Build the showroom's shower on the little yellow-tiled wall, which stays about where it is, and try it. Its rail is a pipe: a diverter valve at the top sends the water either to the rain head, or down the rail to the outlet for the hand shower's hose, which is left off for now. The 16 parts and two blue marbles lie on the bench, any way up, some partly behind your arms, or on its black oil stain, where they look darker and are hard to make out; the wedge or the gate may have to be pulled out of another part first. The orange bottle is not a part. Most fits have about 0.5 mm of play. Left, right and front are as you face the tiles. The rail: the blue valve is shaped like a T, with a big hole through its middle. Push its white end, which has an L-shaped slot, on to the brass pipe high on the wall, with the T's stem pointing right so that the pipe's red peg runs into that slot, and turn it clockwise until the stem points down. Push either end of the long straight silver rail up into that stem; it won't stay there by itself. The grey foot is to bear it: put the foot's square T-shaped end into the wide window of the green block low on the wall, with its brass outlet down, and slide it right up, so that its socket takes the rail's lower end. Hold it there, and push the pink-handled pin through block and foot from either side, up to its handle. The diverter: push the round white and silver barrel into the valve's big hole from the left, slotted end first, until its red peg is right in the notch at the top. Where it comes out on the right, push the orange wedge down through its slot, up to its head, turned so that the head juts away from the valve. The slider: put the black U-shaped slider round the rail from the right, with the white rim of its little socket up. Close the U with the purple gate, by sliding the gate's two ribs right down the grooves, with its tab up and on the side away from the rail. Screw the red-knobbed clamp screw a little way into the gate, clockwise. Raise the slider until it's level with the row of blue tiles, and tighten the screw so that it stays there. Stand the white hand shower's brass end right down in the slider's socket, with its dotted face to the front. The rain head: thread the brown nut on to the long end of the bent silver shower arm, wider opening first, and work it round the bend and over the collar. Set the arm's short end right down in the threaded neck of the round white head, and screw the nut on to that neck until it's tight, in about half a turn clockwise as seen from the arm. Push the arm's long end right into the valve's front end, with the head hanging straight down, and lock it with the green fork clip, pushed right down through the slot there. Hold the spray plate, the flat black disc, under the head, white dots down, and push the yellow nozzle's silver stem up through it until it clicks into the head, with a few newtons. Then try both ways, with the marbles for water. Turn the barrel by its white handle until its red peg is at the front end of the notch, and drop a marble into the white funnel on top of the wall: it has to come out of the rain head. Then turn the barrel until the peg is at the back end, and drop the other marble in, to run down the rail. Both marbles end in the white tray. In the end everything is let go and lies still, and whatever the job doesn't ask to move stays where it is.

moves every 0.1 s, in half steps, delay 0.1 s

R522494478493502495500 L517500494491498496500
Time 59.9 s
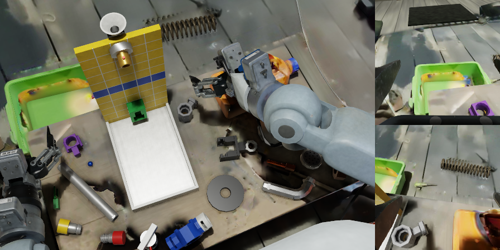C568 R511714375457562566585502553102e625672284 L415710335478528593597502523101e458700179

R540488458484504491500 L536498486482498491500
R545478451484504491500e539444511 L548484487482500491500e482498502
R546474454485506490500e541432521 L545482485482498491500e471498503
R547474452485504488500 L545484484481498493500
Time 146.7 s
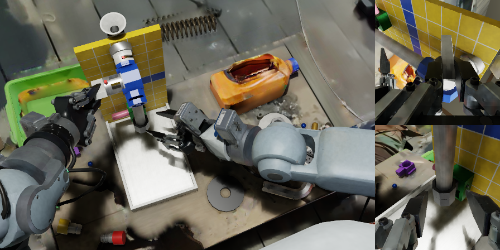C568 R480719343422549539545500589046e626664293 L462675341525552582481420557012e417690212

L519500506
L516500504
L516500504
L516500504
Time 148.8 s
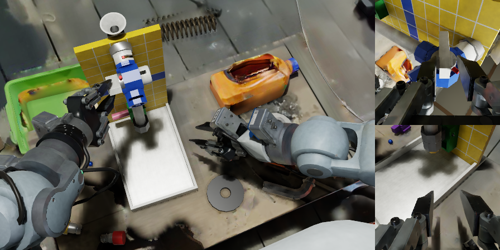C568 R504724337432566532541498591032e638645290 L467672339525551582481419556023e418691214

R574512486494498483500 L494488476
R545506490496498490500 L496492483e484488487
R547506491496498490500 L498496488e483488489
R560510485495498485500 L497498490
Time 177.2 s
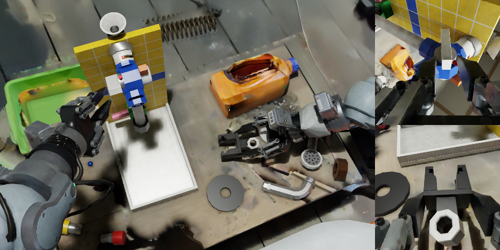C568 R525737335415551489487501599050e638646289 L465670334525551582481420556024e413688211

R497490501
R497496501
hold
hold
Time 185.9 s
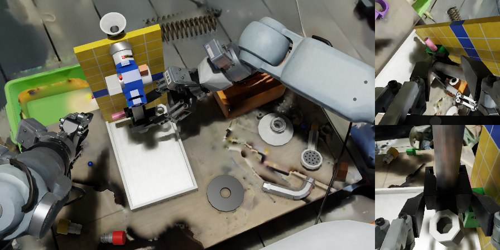C568 R474719346418551472468501595050e606667311 L452695331513575565537435567033e399673211

L477562499487518532500
L477562497488516530500
L480564496486516529500
L484562498486518529500
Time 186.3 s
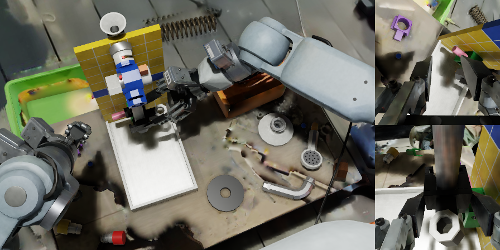C568 R474719346418551472468501595050e606667311 L447708331502582558559452565033e396669215

L481562499489520528500e492484525
L480562496489518528500e490482524
L474562494487518532500
L480558496487518527500
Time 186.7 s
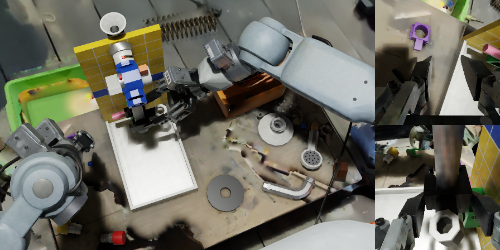C568 R474719346418551472468501595050e606667311 L443720330492585551575472559033e395668220

L486550499489514522500
L484540498493510519500
L490532498494510515500
L492526499493508512500e496488520
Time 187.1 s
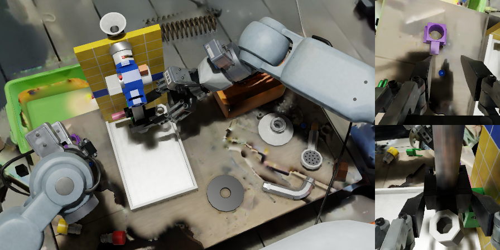C568 R474719346418551472468501595050e606667311 L439729330483587547584488553033e396668223

L496520500494506510500e494486519
L495516502496506509500
L496516500497506507500
L497512501
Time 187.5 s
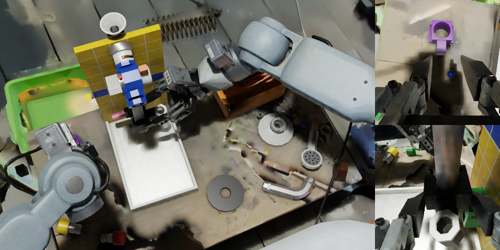C568 R474719346418551472468501595050e606667311 L438733329479587545587496549033e396666226

L497510501499502504500
L497512501500504506500e495488513
L497512501498504506500e494486515
L496506500
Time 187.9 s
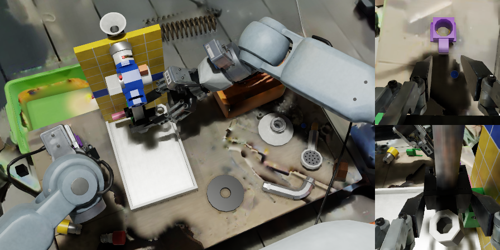C568 R474719346418551472468501595050e606667311 L438735329477587544588499547033e396666227

L496502500
hold
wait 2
L494514509
L491528516
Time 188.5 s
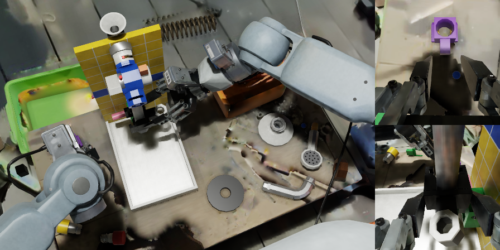C568 R474719346418551472468501595050e606667311 L437736329477587544588500547033e395665228

L491532518
L495530513497500501500
L496526511
L498522510
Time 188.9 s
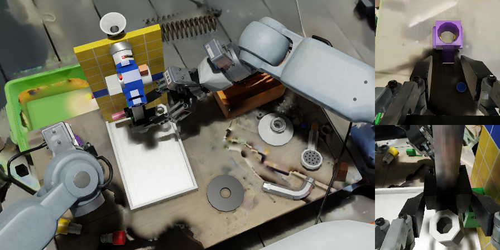C568 R474719346418551472468501595050e606667311 L435741333476587543588501547033e396666229

L497514507
L500512504e497494507
L504506501501502498467e496492505
L501500503501500498467
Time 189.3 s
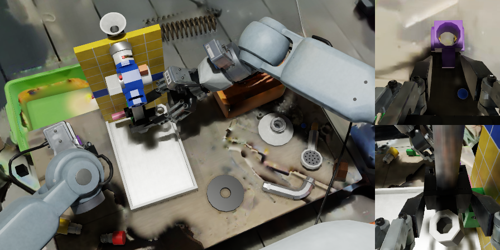C568 R474719346418551472468501595050e606667311 L434744334476587543589501546028e397666231

L498500499500500500478
L502498501500500500487
L502498501500500500487
L501498503500500500487
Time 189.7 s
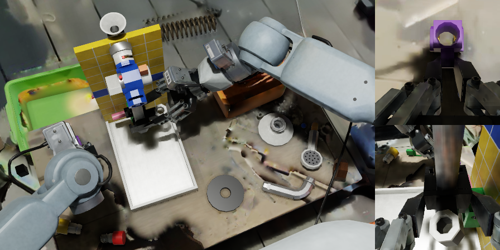C568 R474719346418551472468501595050e606667311 L434744334476587543589501546013e396666231

L504482501
L504466501
L504458506
L500460504
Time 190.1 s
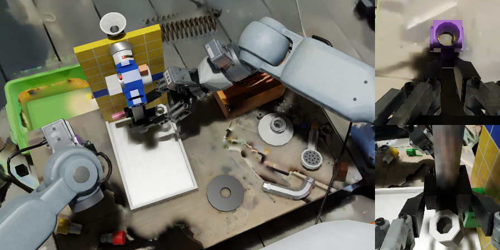C568 R474719346418551472468501595050e606667311 L434741333476587542588501547013e396665231

L501470503
L503478503
L502490501
L502494501e495490502
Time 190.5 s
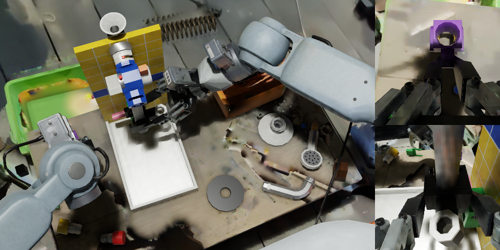C568 R474719346418551472468501595050e606667311 L434736334476587543588501547013e395663232

Le495490502
hold
hold
hold
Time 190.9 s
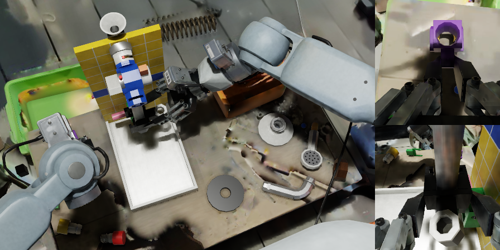C568 R474719346418551472468501595050e606667311 L434735334476587543589501546013e395662232

L503494503506510511490
L505488504510520523490
L513490499509524527490
L513488501510524528490
L514488501510524528490
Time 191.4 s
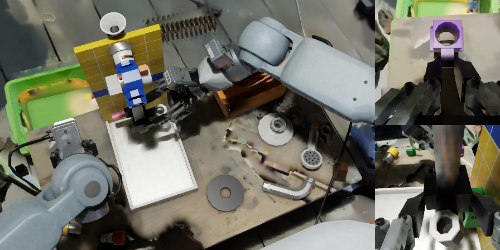C568 R474719346418551472468501595050e606667311 L434733335468579552593513536013e395662232

L517490500509526527490
L516488502510524528490
L514486501510524528490
L515488500509524527490
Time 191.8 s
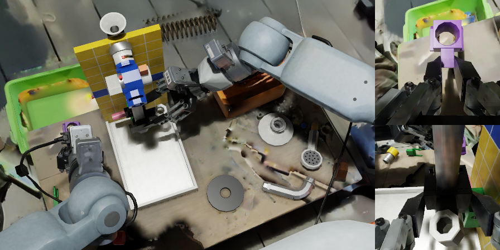C568 R474719346418551472468501595050e606667311 L436730336463567565593531521013e394662232

L515488500509524527490
L511488500510524530490
L512490498510524530490
L512490498510522528490
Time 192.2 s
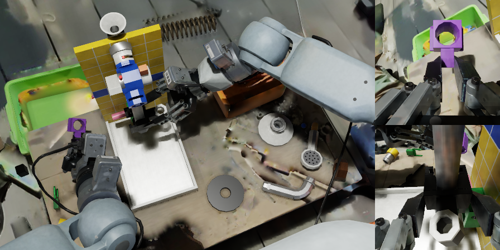C568 R474719346418551472468501595050e606667311 L438726337462553576587549509013e394661232

L512488498509522527490
L511488500508524529490
L510488502510524530490
L508490501510522530490
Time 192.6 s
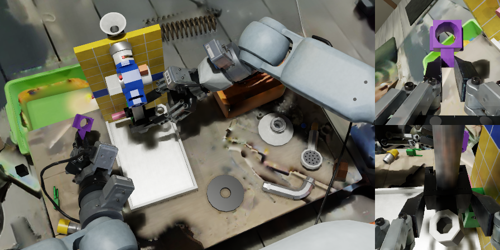C568 R474719346418551472468501595050e606667311 L441722338467539586576565500013e393658232

L507492499510520530490
L506490500510522530490
L506490500509522532490
L504490501511522532490
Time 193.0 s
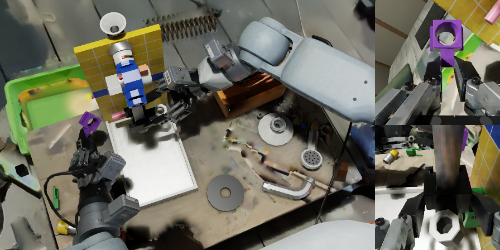C568 R474719346418551472468501595050e606667311 L444719338475525593560580494013e392656233

L508490501510522530490e494488498
L504492500510520530490e493486497
L504490500512520530490
L506490500510522530490
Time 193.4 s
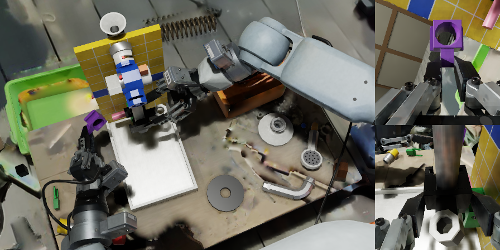C568 R474719346418551472468501595050e606667311 L447716338487513598540591494013e390653234

L506490502510522530490
L505488504511520532490
L506490502511520532490
L507490503512522530490
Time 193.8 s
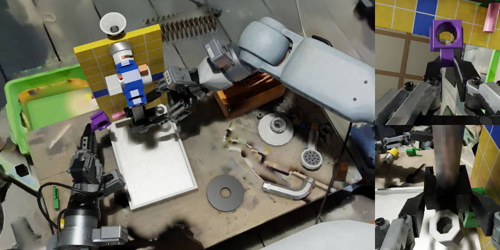C568 R474719346418551472468501595050e606667311 L449713338501503600518598497013e389648236

L507490503512522530490
L507490503512522530490
L509488504512522530490
L509490504512522530490
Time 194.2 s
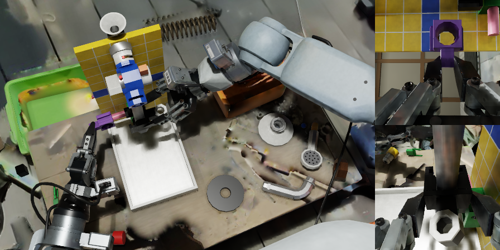C568 R474719346418551472468501595050e606667311 L451710338517497598497600504013e388642238

L509490504513522531490e497476507
L509490506513522531490e496478505
L502490505512520530490
L502488505512520530490
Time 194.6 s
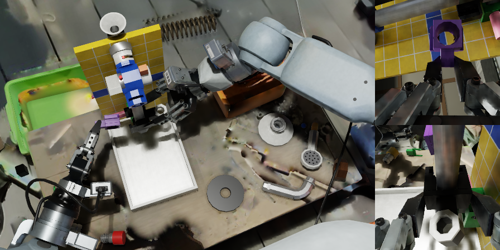C568 R474719346418551472468501595050e606667311 L454708338535494594478596515013e388637240

L505490504513520531490
L509490506513522531490
L509492506512522530490
L506490507514522529490e499476504
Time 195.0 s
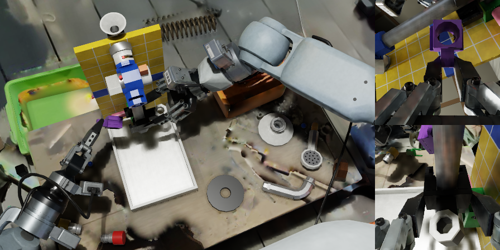C568 R474719346418551472468501595050e606667311 L456706338550495586461588528013e388630244

L507490505514522529490e496478499
L499490508512520529490
L503488508514522529490
L506490507513522531490
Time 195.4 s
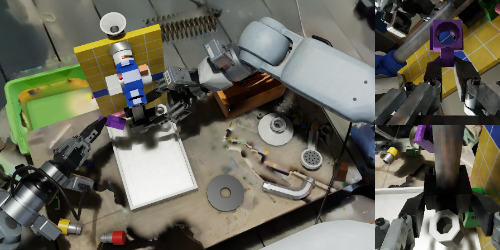C568 R474719346418551472468501595050e606667311 L458704339564499577450575543013e388625245

L506492507513522531490e501474503
L505490509514522529490e499478497
L500488511513520527490
L504490510514522529490
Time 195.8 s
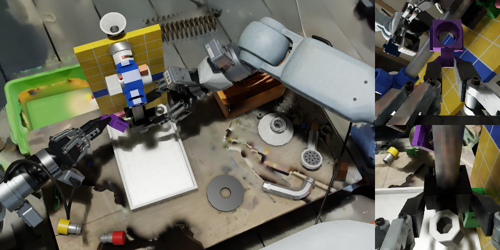C568 R474719346418551472468501595050e606667311 L460703339575508565444559558013e388619247

L508492507514522529490
L505494509514522529490e503480503
L505496509514522529490e501484498
L503490514515520527490
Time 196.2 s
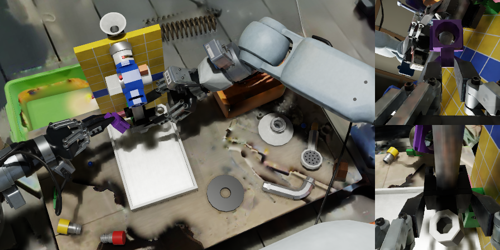C568 R474719346418551472468501595050e606667311 L462702339583519553444541572013e390613250

L508492512515522527490
L511496511515524527490
L509500510514524529490e508484512
L509504510512524529490e506490507
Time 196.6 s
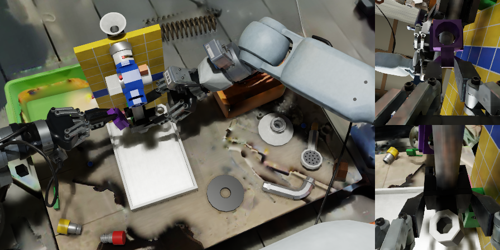C568 R474719346418551472468501595050e606667311 L464702340586531541452522585013e393607254

L509498514515520523490
L508498512511514515490
L510502508509514514490
L509510506510516519490e505498509
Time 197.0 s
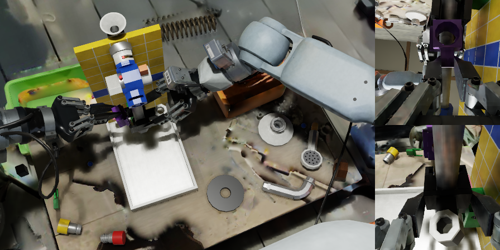C568 R474719346418551472468501595050e606667311 L466703341585541532461509592013e394605256

L508502507507512514490e498506499
L505496509504506506490
L500504504504506506490
L503504503503504503490
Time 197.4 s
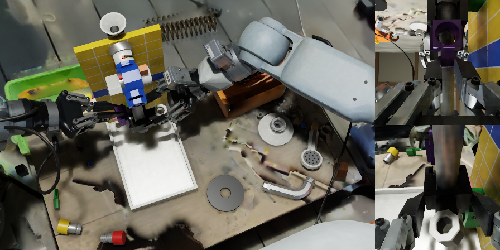C568 R474719346418551472468501595050e606667311 L467704342583547528467501595013e395605257

L503500503e498506499
hold
hold
hold
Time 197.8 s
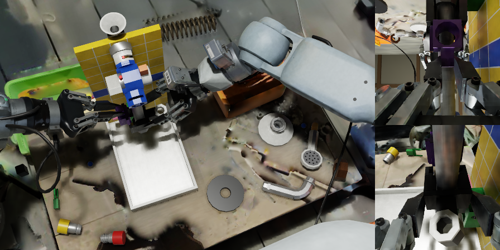C568 R474719346418551472468501595050e606667311 L467704343583548527469500595013e395605257

hold
L505504504492500499490
L510506506484498496490
L510504508491500496490
L505504504
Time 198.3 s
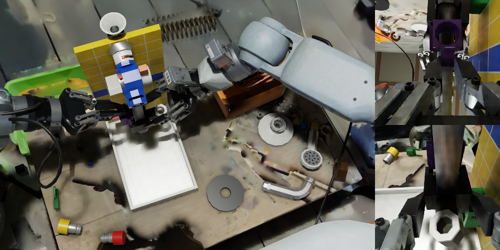C568 R474719346418551472468501595050e606667311 L468704343584548525468507594013e396606258

L501504503
L504504500e494510493
L504504500e494512493
L502504501
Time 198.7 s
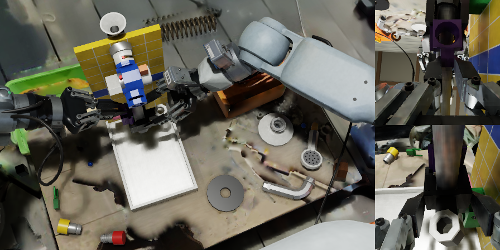C568 R474719346418551472468501595050e606667311 L468705344584548525468507595013e396608259

L499504502
L497502503502500501490
L499502502504500501490
L500502500506498502490
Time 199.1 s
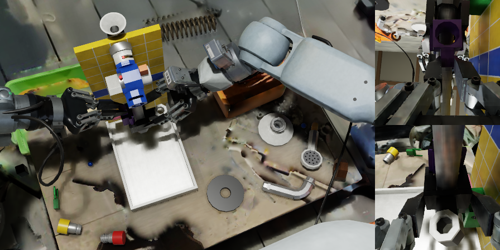C568 R474719346418551472468501595050e606667311 L468705344584548525469507595013e395609258

L499504497507498503490
L499502497507500503490
L499504497506500502490e489510485
L501506498e489514485
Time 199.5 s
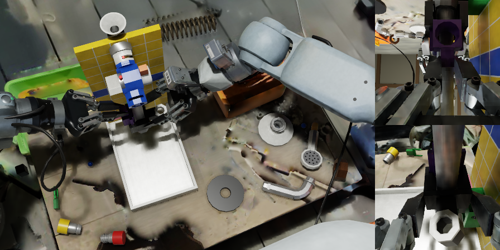C568 R474719346418551472468501595050e606667311 L469706343583548527468501595013e395609257

L502508501
L500506500
hold
hold
